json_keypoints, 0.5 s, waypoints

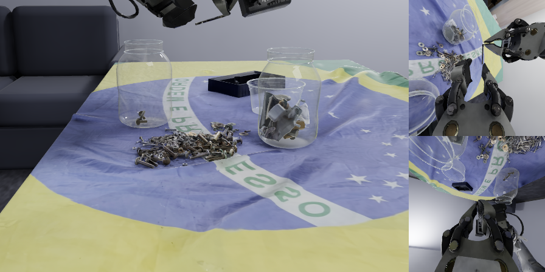R 468 65 229, 4 61 -79, -95 -22 -21, 3. L 405 94 222, 69 -56 -46, -2 -64 77, 21. Camera 371 -774 266, 7 95 -29, 100 -7 0
{"right": {"points": [463.1, -8.8, 323.5, 478.5, 67.1, 231.1, 457.0, 62.2, 226.3]}, "left": {"points": [322.1, 161.6, 276.4, 404.4, 81.1, 237.2, 405.1, 107.1, 206.1]}}

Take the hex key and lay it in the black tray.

{"right": {"points": [462.6, -8.3, 323.1, 476.7, 67.2, 230.4, 457.6, 62.8, 226.1]}, "left": {"points": [323.4, 139.7, 273.0, 404.9, 57.6, 234.8, 405.7, 84.0, 202.6]}}
